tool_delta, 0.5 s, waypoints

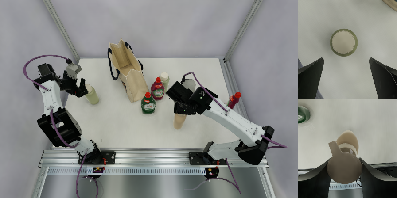R 156 710 367, 6 83 55, 100 -2 -8, 47. L -394 750 523, 39 69 61, 86 -4 -51, 85. Camera 938, -1 86 52, 100 1 0

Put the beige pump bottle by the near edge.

R515621506480506534456 L500500500500500500500
